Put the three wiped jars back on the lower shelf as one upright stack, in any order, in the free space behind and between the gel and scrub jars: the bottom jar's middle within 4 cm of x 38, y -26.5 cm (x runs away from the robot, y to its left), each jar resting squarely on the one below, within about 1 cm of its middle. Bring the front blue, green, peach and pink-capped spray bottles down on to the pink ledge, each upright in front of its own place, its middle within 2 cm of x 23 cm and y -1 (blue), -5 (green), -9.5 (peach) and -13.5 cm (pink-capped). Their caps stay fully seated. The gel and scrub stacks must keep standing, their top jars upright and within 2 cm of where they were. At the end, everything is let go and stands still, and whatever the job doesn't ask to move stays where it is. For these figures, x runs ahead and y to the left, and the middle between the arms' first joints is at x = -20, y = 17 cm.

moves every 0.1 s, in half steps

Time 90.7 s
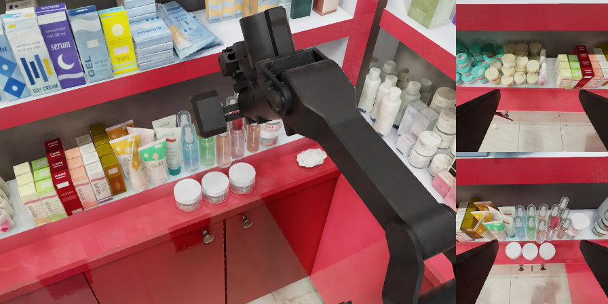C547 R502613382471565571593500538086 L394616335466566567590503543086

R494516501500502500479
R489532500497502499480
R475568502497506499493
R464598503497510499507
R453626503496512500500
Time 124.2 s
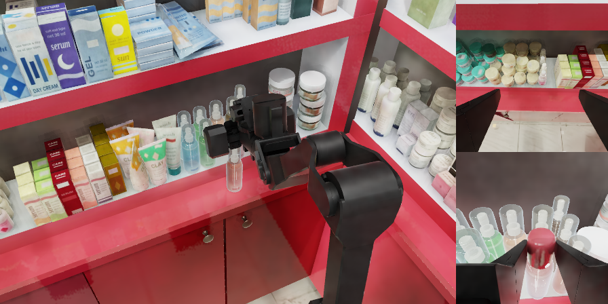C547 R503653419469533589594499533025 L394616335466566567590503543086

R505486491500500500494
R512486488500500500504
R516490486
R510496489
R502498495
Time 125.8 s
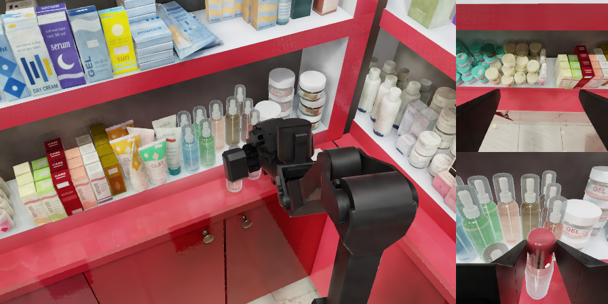C547 R512660409467533588593499536025 L394616335466566567590503543086

R499534498
R499524498
R500512500498498501514
R500506500498498501511
R498502501500500500506
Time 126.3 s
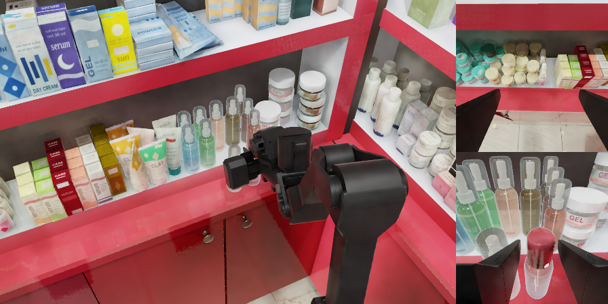C547 R512664409466533588593499536036 L394616335466566567590503543086

hold
hold
hold
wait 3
R504484494
R506468489
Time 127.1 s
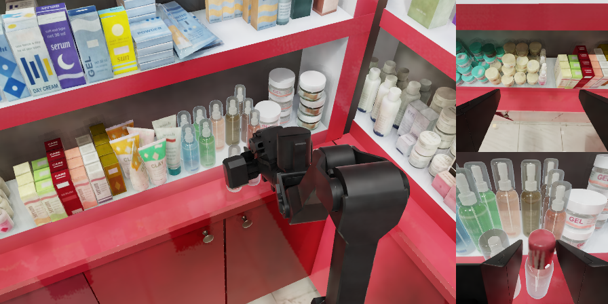C547 R512664408466533588593499536035 L394616335466566567590503543086

R495456489
R484450494
R460458498501492502500
R442468502501486502500
R426480495500470500500
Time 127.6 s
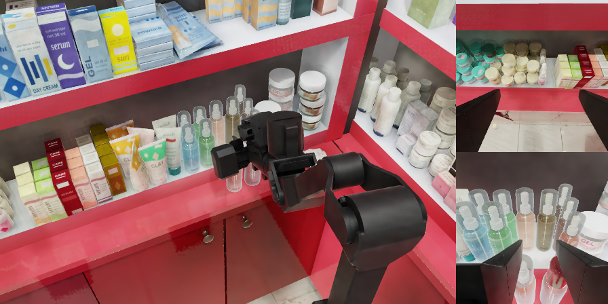C547 R504653407460533585590499543035 L394616335466566567590503543086

R420488487502460499500
R439494485502466499500
R458496490500476500500
R483496496500490500500
R493498499
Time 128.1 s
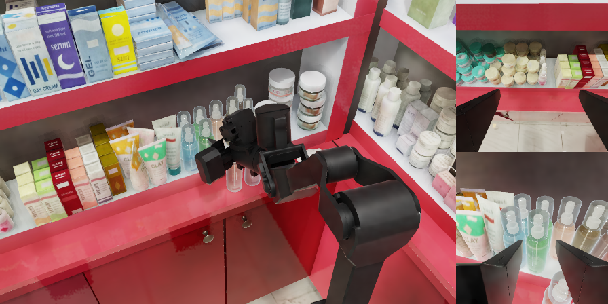C547 R493652404443533575579500561035 L394616335466566567590503543086

hold
hold
hold
R490500513
R482502523
R475502528
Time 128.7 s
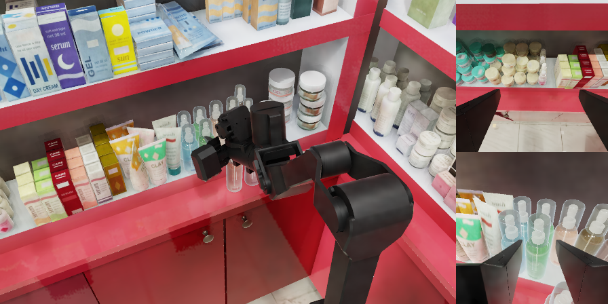C547 R490653407443533575579499561035 L394616335466566567590503543086

R475502528
R479500527
R482500523
R490500513501500502484
R496498506501500502484
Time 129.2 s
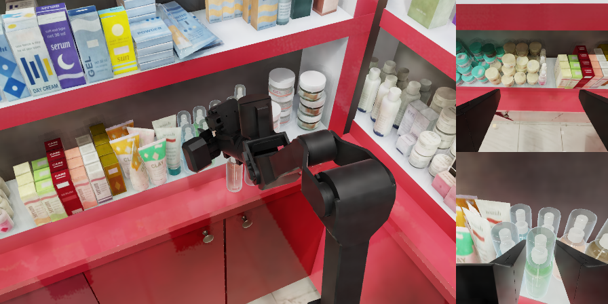C547 R486653412443533575579499561026 L394616335466566567590503543086

R500500500500500500492
R500498500500500500494
R502492495500500500494
R502488490500500500494
R504488483500500500504
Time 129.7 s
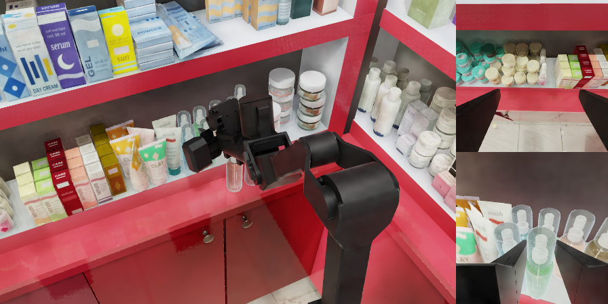C547 R487652411443533575580499561025 L394616335466566567590503543086

R504490479
R503494488
R503496497
hold
hold
R502498495500504500500
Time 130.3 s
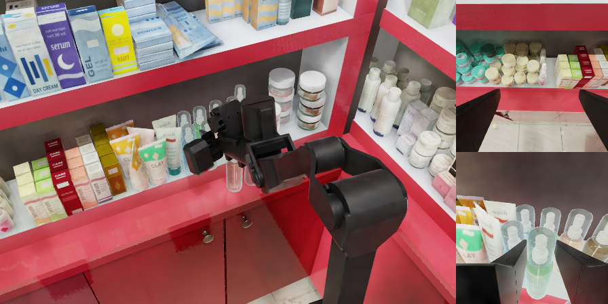C547 R487651409443533575580499560025 L394616335466566567590503543086

R503496488500510500500
R507500475500518500500
R512500467501526502500
R513508466499526503500
R515516469498522501500
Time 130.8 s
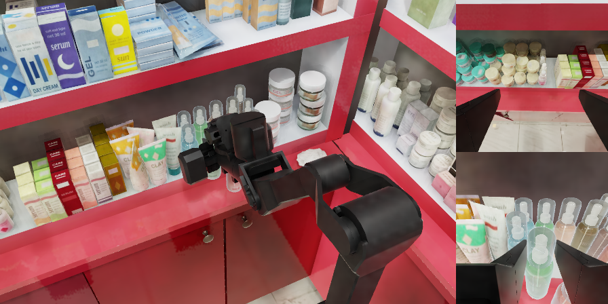C547 R489652402457533584589499546025 L394616335466566567590503543086

R509534481500512500500
R506550489500506500500
R502550495
R500542496
R501530497
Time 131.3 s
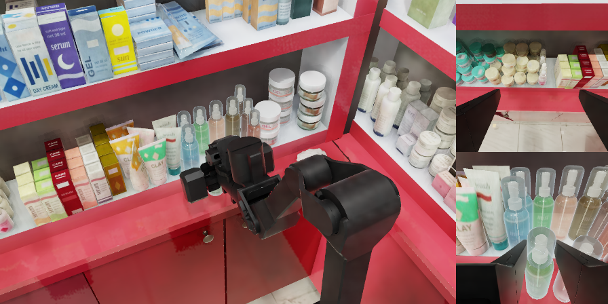C547 R490662399461534586591499542025 L394616335466566567590503543086

R502522499
R498512501500500500514
R498506501500500500511
R500500500500500500506
hold
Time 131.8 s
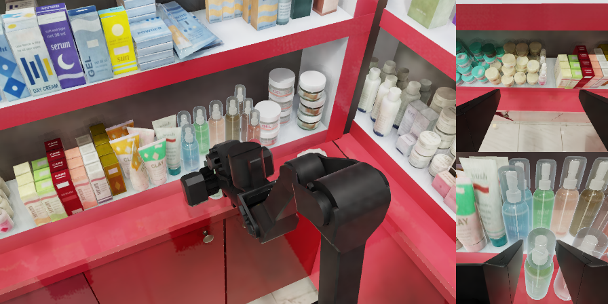C547 R490665399461533586591499542034 L394616335466566567590503543086

hold
hold
hold
R502486495
R505474491
R501460493
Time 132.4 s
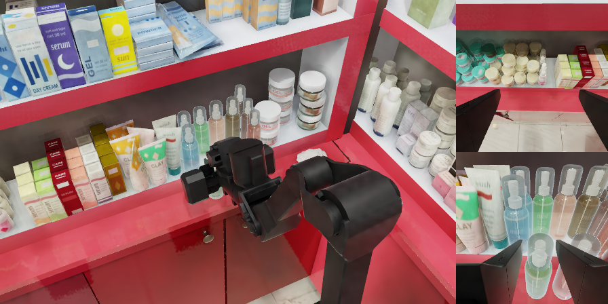C547 R491661399461533586591499542035 L394616335466566567590503543086

R498450496
R490458507501496502500
R480468515501492502500
R472480515502476499500
R467486510501462497500
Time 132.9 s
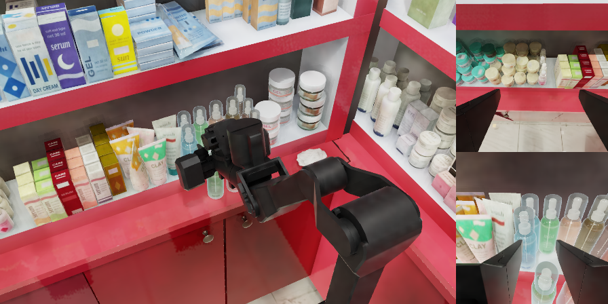C547 R487653401452533581586500551035 L394616335466566567590503543086

R476496504501466497500
R484498503500476500500
R492500501500488500500
hold
hold
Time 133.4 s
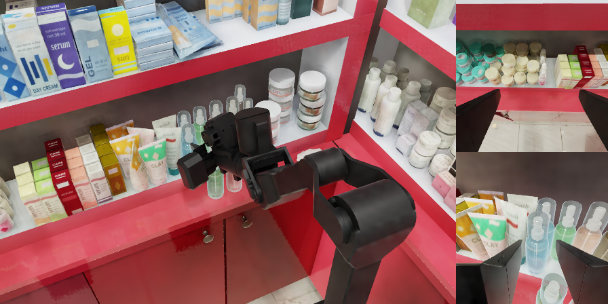C547 R484652401440533573577500564035 L394616335466566567590503543086

hold
R493502510500494500500
R485506520500488500500
R478504525502490499500
R476502526502494499500
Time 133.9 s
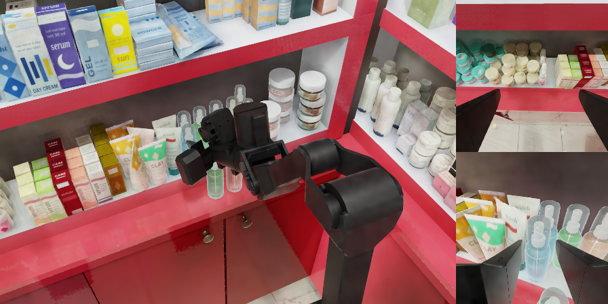C547 R481653405436533569573499568035 L394616335466566567590503543086

R478500525
R480498524
R488500512500500500484
R497500503500500500484
R500500500500500500492
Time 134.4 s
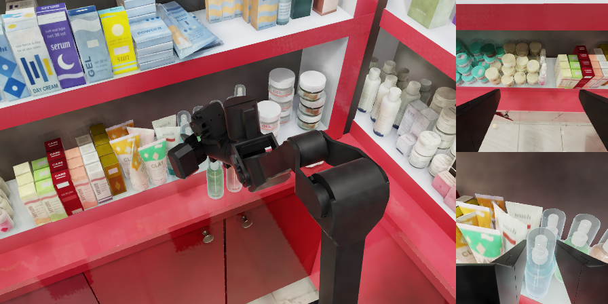C547 R477653408435533569573499569026 L394616335466566567590503543086

R502500499500500500494
R502492495500500500494
R501486488500500500494
R502486484500500500504
R504490479
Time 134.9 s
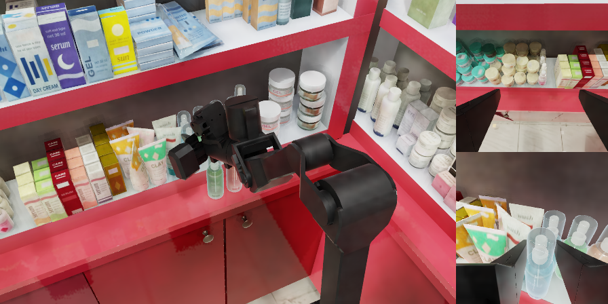C547 R478651406436533569573499568025 L394616335466566567590503543086

R502496484
R500498496
hold
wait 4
R501498493500506500500
R503498488500512500500
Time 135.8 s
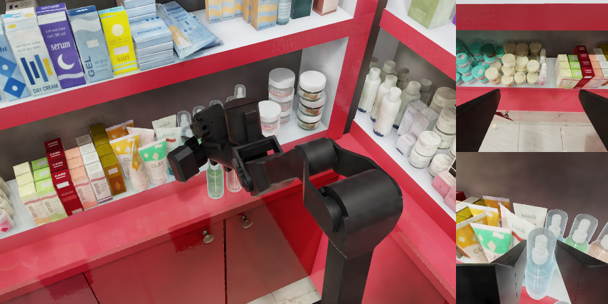C547 R478651404437533571575499567025 L394616335466566567590503543086

R504504474498524501500
R508504468498532501500
R511508465498534501500
R512512467498532501500
R509530476498522501500
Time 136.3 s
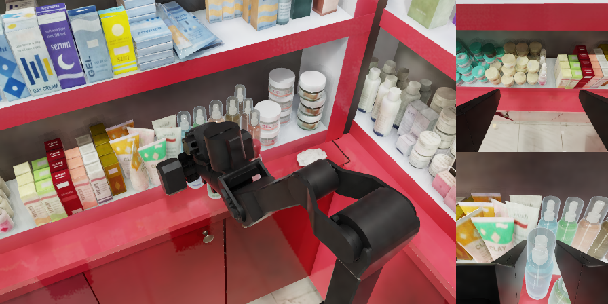C547 R480653397457534584589499546025 L394616335466566567590503543086

R505546487500512500500
R503554492
R504552494
R503540497
R502528499
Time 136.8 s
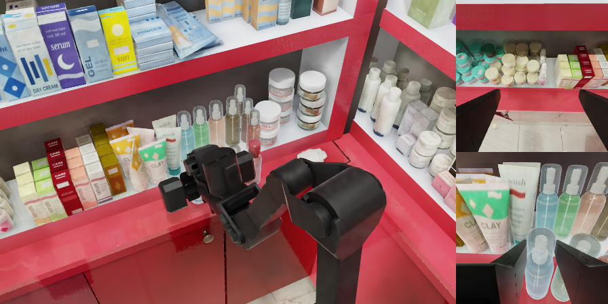C547 R481663395460533585590499543025 L394616335466566567590503543086

R500514500498500501514
R500506500498500501511
R499502498500500500506
hold
hold
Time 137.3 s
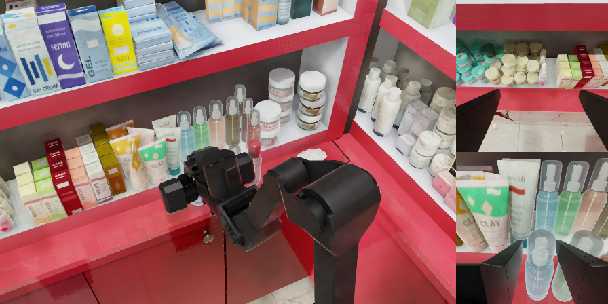C547 R481664395460533585590499543035 L394616335466566567590503543086

R502504499
R502504499
hold
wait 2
R502484495
R504470489
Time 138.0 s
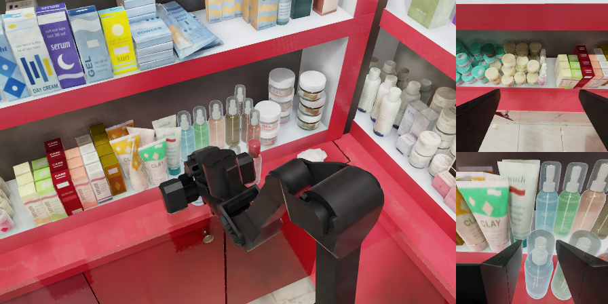C547 R481663394460533585590499543035 L394616335466566567590503543086

R513458481497502499500
R524452474492506497500
R542452466486510493540
R554454459481512491540
R546464467484510494536
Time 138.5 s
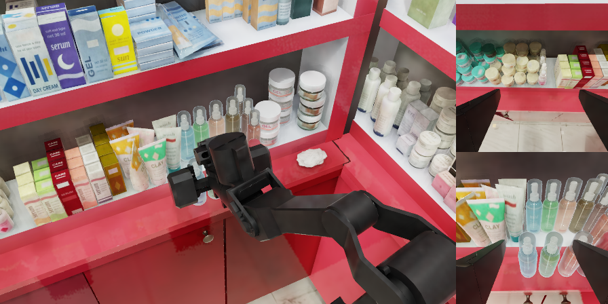C547 R489651387467544584593499537076 L394616335466566567590503543086

R532474477490506498514
R516486491
R503496497
hold
hold
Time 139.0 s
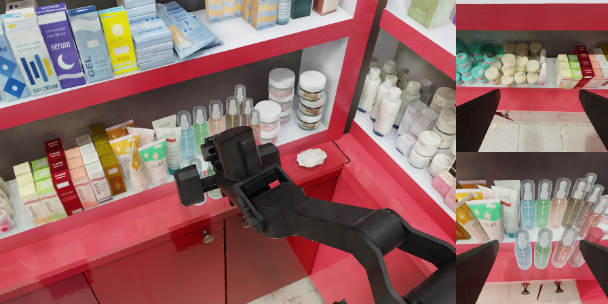C547 R492649384469546583593499536086 L394616335466566567590503543086

hold
hold
hold
hold
hold
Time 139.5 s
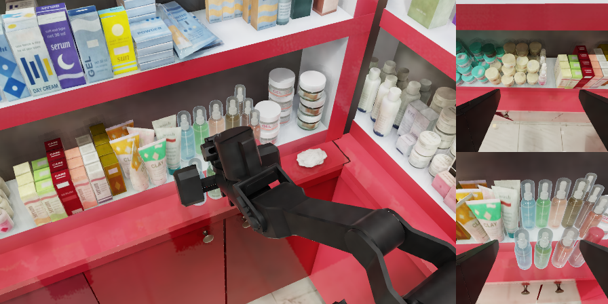C547 R492649384469546583593499536086 L394616335466566567590503543086

hold
hold
hold
hold
hold
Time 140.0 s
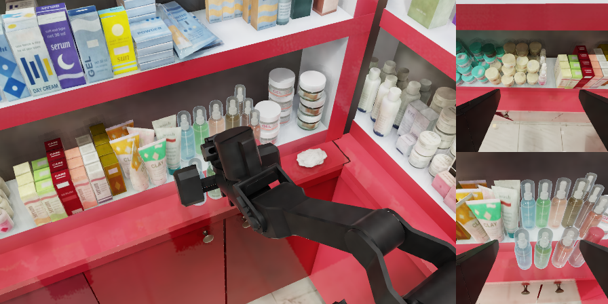C547 R492649384469546583593499536086 L394616335466566567590503543086

hold
hold
hold
hold
hold
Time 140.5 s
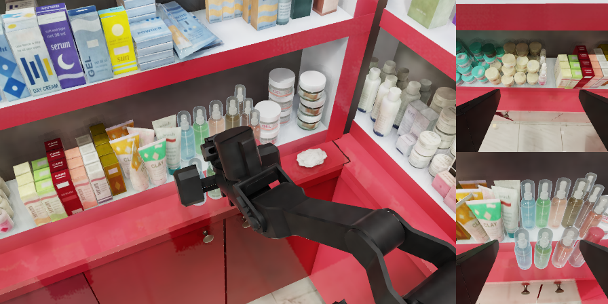C547 R492649384469546583593499536086 L394616335466566567590503543086

done
